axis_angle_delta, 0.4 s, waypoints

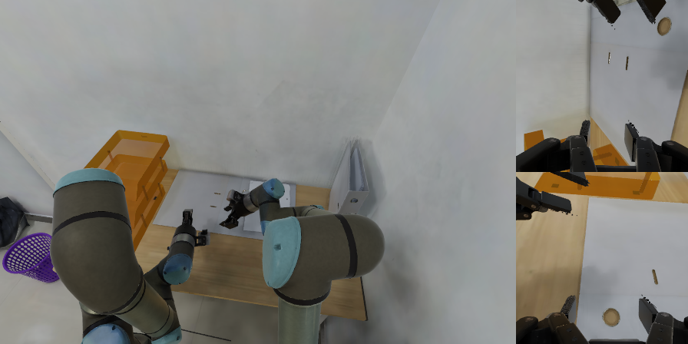R 514 111 79, 5 64 -76, 100 -3 4, 69. L 467 240 132, 87 20 -44, -45 1 -89, 40. Camera -62 -56 986, 69 4 -73, 10 -99 4

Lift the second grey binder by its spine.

right position: -0.2 0.1 -0.6; rotation: 0.05 -0.70 -0.71 0.8; gripper: 6.9
left position: 0.0 0.0 0.0; rotation: -0.07 -0.66 0.75 0.1; gripper: 4.0
